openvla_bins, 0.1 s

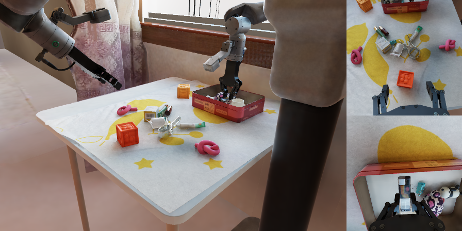R 211 -75 962, -6 92 40, -66 -33 67, 20. L -171 -89 674, 53 46 71, 66 29 -69, 72. Camera 384, 0 -92 -40

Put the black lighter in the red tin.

127 133 130 128 128 128 35 128 128 128 128 128 128 255
